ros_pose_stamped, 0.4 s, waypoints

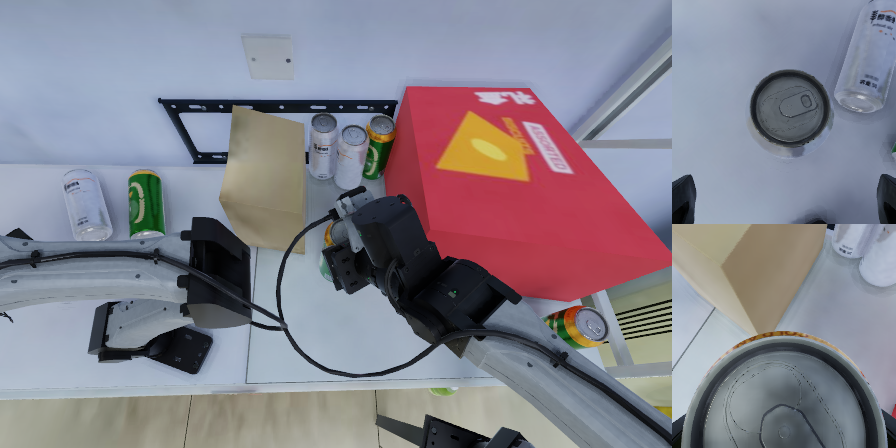R 227 27 188, 42 53 -73, 76 -65 -4, 66. L 7 476 199, 24 58 -78, 93 -38 0, 92. Camera 7 0 693, 44 9 -89, 32 -95 6
right_pose: {position: {x: 0.2266, y: 0.0268, z: 0.1877}, orientation: {x: -0.849, y: -0.381, z: -0.325, w: 0.167}}
right_gripper: {position: 0.0665}
left_pose: {position: {x: 0.0072, y: 0.4755, z: 0.1986}, orientation: {x: -0.782, y: -0.527, z: -0.277, w: 0.184}}
left_gripper: {position: 0.0916}

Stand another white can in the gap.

right_pose: {position: {x: 0.3706, y: 0.0866, z: 0.1700}, orientation: {x: -0.816, y: -0.425, z: -0.340, w: 0.195}}
right_gripper: {position: 0.0254}
left_pose: {position: {x: 0.0131, y: 0.4798, z: 0.2046}, orientation: {x: -0.783, y: -0.509, z: -0.300, w: 0.192}}
left_gripper: {position: 0.0918}
